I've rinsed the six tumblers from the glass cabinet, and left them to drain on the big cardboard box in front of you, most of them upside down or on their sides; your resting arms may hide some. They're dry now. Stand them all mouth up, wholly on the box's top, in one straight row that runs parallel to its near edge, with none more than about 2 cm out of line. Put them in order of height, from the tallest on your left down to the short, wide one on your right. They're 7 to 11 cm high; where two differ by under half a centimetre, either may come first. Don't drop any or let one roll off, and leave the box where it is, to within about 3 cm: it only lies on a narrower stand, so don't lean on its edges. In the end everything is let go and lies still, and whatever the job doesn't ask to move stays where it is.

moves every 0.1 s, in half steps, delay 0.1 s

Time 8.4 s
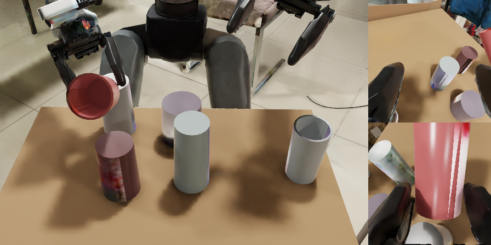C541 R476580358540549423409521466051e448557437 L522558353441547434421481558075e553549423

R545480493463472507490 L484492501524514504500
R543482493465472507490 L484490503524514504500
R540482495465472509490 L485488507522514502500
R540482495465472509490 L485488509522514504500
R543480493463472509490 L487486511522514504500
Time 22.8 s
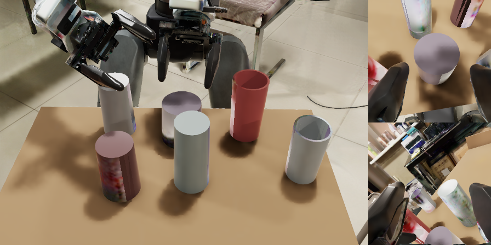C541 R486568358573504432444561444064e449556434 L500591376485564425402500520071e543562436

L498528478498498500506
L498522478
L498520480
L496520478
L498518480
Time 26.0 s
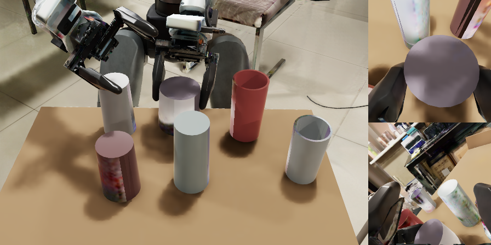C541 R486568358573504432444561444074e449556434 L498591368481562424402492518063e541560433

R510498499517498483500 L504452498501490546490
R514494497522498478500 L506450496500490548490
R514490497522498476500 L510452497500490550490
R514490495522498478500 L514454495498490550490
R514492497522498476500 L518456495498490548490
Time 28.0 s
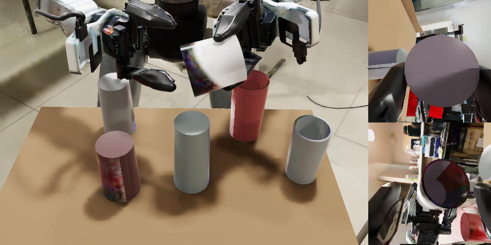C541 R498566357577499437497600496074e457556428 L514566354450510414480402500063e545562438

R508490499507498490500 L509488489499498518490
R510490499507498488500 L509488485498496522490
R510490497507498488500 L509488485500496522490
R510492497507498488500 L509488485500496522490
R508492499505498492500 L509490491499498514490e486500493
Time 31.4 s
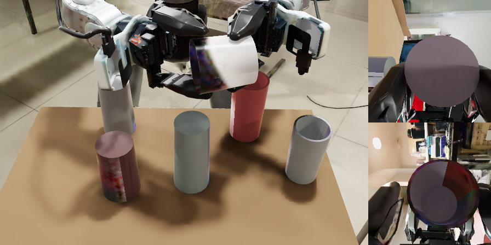C541 R509564349578496437506600502074e463551418 L516564351452503412495400499063e543562436

R502504500
R502504500
hold
hold
R500502500502500500460
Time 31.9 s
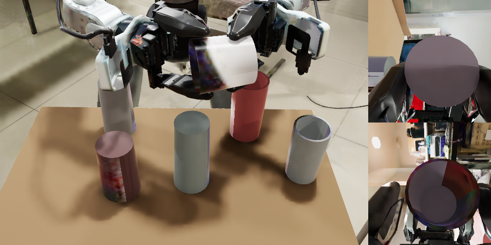C541 R509564349578497437506600502074e463551418 L516564351452503412495400499063e543562436

R500500500500500500460
R500498500500500500460
R500498502500500500460
R500498500500500500460
hold
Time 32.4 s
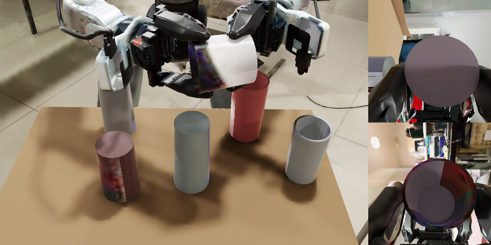C541 R509564349578497437505600502067e463551418 L515564351452502412495400500063e543562436

hold
hold
hold
L500502500500500500514
L500502500500500500512
L500500500500500500510
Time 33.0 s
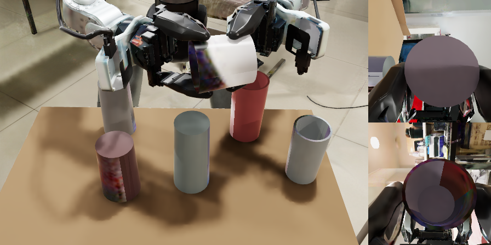C541 R509565349578498438505600503067e463551418 L516564351452503412495400499073e543562437

hold
hold
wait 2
R475504484495498516490 L514498525
R454512470490496531490 L528496550498502498500
R435522481489496543490 L532494555497506484500
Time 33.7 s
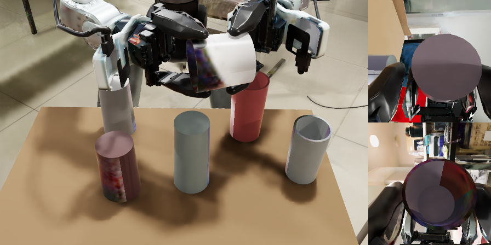C541 R504564345579503438494600497067e460550417 L518565356452504413493400499074e544562439

R432528501491496543490 L527492540496508470500
R429520517489494543490 L524498530495510462500e523498516
R426512518487494545490 L526508526497510460500e523496512
R428510525487494545490 L533516521497510458500
R428508527485494545490 L537522515499508456500
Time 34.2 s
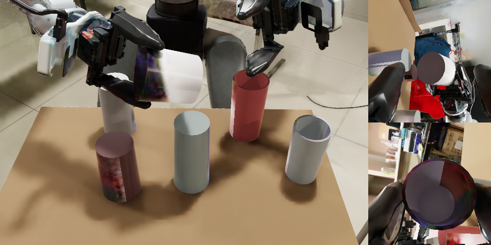C541 R488568349577523440463592488067e449547419 L523565362447515417466406505074e551562444

R426506526485496545490 L535526509499508456500
R426506526485496545490 L534524505497510458500
R426506526485496545490 L532524500497510458500
R424508528484496547490 L534528499499510458500
R425510530485496545490 L535530495499508458500
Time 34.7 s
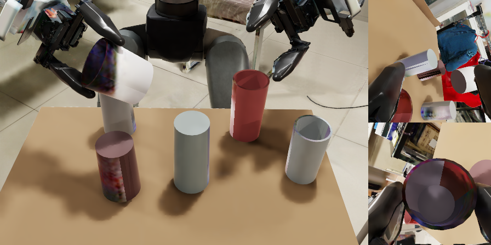C541 R474569354570539440438575478067e440547425 L528569363447528420441420510074e557558443

R423510530485498545490 L537530493499508458500
R423512530485498545490 L535530493499508458500
R423512530483498545490 L537530491499508456500
R427518533483498545490 L537530491499508456500
R431524535483498545490 L539530489499508456500
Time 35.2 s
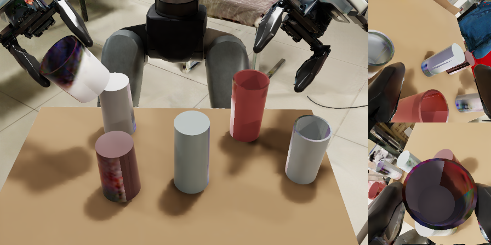C541 R459573363557554439419549468067e432545435 L533574361451543424420442518074e562554439

R443534536480498547490 L541530489497506458500
R449542536480498549490 L541530487497506458500
R460552527480498549490 L543526487497506456500
R463556517480500547490 L543524487497506458500
R471540508485502533490 L535516491498502470500
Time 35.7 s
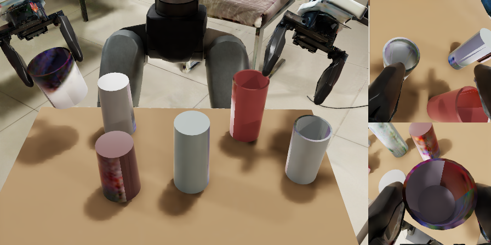C541 R453583371542563434410519460067e430546445 L539580359460555427409469526074e565550436

R476538502488502525490 L531514490498502476500
R478538498490502521490 L531510490496500476500
R478544500494504520490 L533510490496500476500
R474542504497504518490 L531508490496500480500
R476528502497504514490 L527502490497498486500
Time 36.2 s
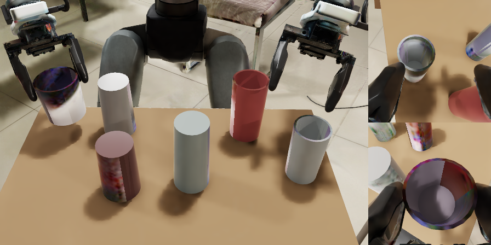C541 R453592372536563431410505457067e432548447 L542584358466561428406485531074e565549434

R476522500497504510490 L527502492497498486500
R478520500499506508490 L527502492497498486500
R478522502500506506490 L529502492497498484500
R478520502500506506490 L529502490497498484500
R478520500500504506490 L527502490497498484500
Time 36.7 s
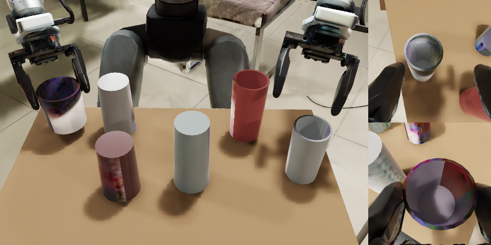C541 R452595372534563431409503458067e433550447 L543585358470563428406494533074e565548433

R478520500500504506490 L529502490497498484500
R480516502500504506490 L525500492497498488500
R480512504502504504490 L523496494496496494500
R480506502502504504490 L521494494496496496500
R480506502502504504490 L521492494496496498500
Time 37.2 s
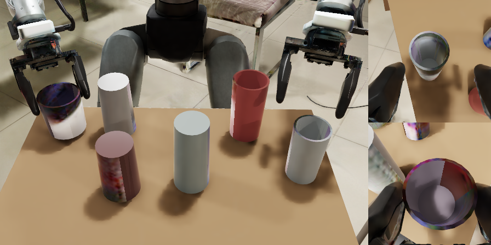C541 R452597372534564431409503458067e434550447 L544586357473564428406498535074e565548433

R480504502500504506490 L520494496
R480504504500504506490 L520494496498494498500
R482502503500504504490 L514496495
R486500499 L510498497
R492500499 L506500498
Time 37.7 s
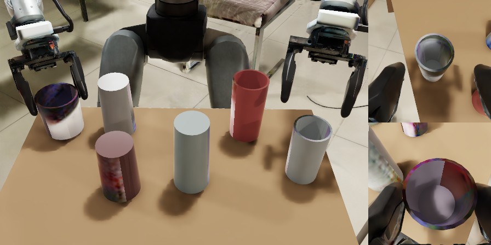C541 R450598372533564431409502459067e434550447 L546585356474564427406499533074e566547433

R496500500
hold
hold
hold
R500500500500500500514
R500500500500500500509
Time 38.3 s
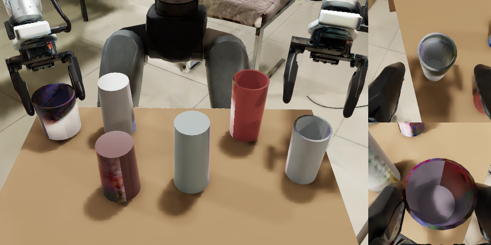C541 R450598372532564430409501459070e434550447 L546585356475564427405499533074e566547433

R500500500500500500507
hold
hold
hold
R497482510 L495514488
R495462518 L492530475
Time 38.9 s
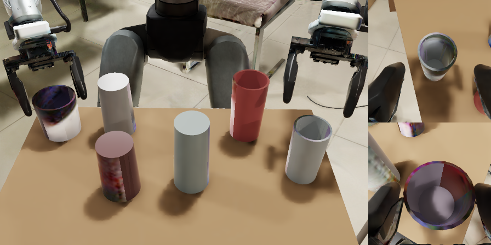C541 R449597373531565430409500459074e433549449 L546586355475563427405499532074e564548431

R494442520 L490540471
R499440516 L494540477
R499446514 L493534483
R499462510 L495524490
R499468508 L495520492
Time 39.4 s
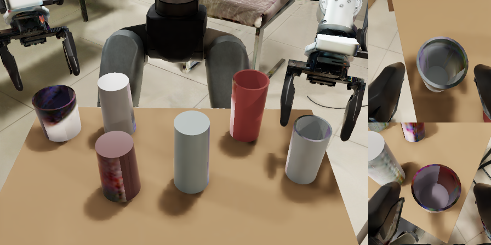C541 R447587376531564430409500459074e430545453 L545592350475564427405499531074e560548427

R499474508 L494514494500504498500
R499476508 L490512493
R500480506 L492510495
R498482506 L490510495
R498482506 L492510495
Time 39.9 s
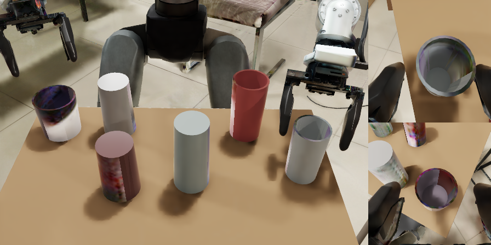C541 R447582378532564430409500459074e428543454 L545595349476564427405500532074e557548425

R497482508 L490508495
R500486506 L492508497
R500492504 L492504499
R500496502 L494502500
L492500499
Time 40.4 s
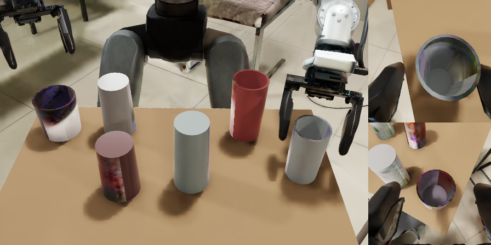C541 R447580378532564430409500459074e427542455 L545596348476564427405500532074e556548424

L492500499
L494502500
L496500500
hold
hold
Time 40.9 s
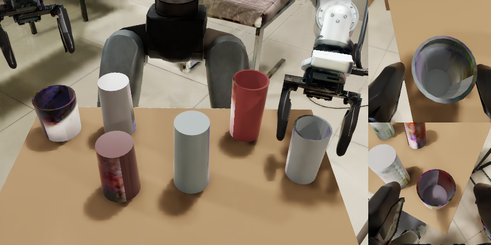C541 R447580379532564430409501459074e427542455 L544596348475564427406500533074e556548424

hold
L500500500500500500460
L500500500500500500460
L500500500500500500460
L500500500500498498460
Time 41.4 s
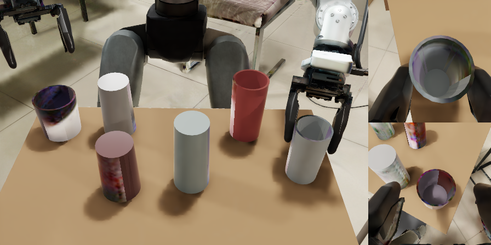C541 R447580379532564430409501459074e427542455 L544596348475564427406500533051e556548424

L500500500500498500460
L500500500500500500460
L500478500
L500458500
L498444500
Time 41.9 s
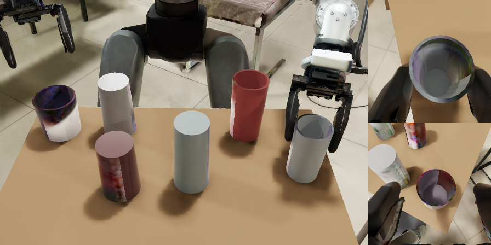C541 R447580379532564430409501459074e427542455 L544593348475565428406502533051e557548424

L496446500
L498466500
L500480498
L500490496
L502490496
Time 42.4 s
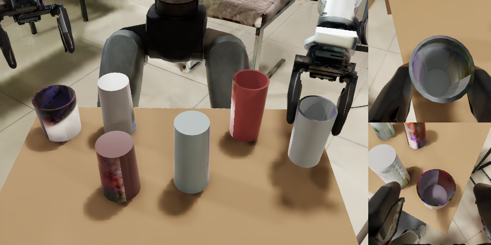C541 R447580379532564430409501459074e427542455 L544588349475565428406501534051e560546425

L502490494
L502490494
L502494496
L502498498
hold
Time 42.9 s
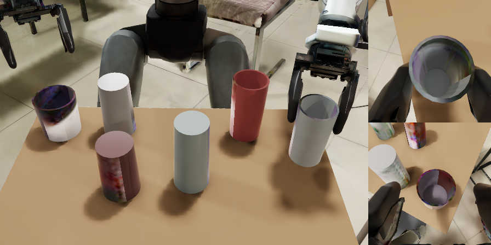C541 R447580379532564430409501459074e427542455 L544587348475564428406501533051e561545424

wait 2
L500470500
L498438498
L483408489
L464400477
L445422488502510500490
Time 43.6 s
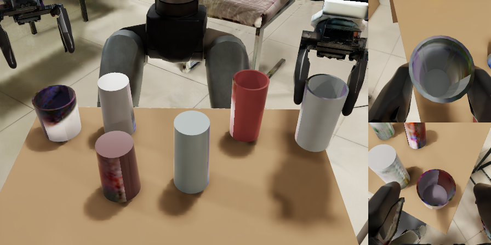C541 R447580379532564430409501459074e427542455 L541570345475563427406502533051e561541422

L432450501504518500490
L431470509504520500490
L425480516502522500490
L420490524502522500490
L418492528502524500490
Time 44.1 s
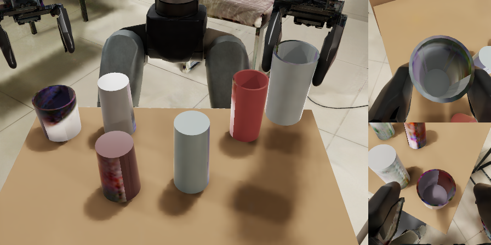C541 R447580379532564430409501459074e427542455 L528564347466564431411501545051e558538417

L418496530502524498490
L417498532500524498490
L419500532500524498490
L421502534500524500490
L421508538500524498490
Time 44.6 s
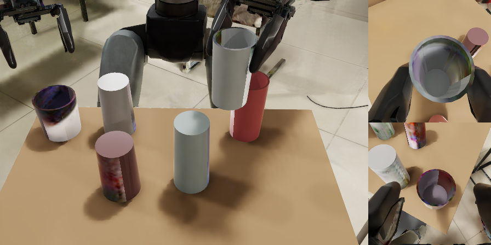C541 R447580379532564430409501459074e427542455 L510563354454564439420501560051e553540415

L421506538500522500490
L423516542500522500490
L426524545502524500490
L430528545502524498490
L438538547500524498490e479528510
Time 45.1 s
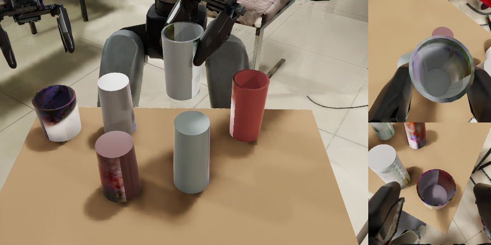C541 R447580379532564430409501459074e427542455 L496566361446565446430501571051e549543415

L448550550500524500490e487534519
L456552547498522500490
L465558539498524500490
L471568534498524500490
L476572530500524500490
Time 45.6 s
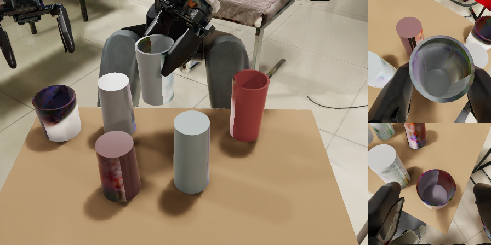C541 R447580379532564430409501459074e427542455 L488577370438565456443501582051e548548418

L485550519500514500490
L489542511498510500490
L493542508500508500490
L495546508500508500490
L493540508500506500490
